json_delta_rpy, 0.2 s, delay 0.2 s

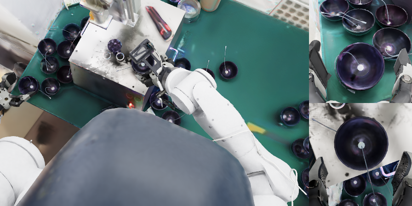R 401 143 218, 25 67 -70, 94 -35 0, 96. L 174 569 74, 92 -24 -30, -25 -97 1, 96. Camera 169 8 978, 17 8 -98, 44 -90 0

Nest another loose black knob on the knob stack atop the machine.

{"right": {"position": {"x": 12.2, "y": -21.4, "z": -13.2}, "rotation": {"roll": 0.2, "pitch": -0.2, "yaw": -6.6}}, "left": {"position": {"x": -12.7, "y": 3.0, "z": 19.6}}}
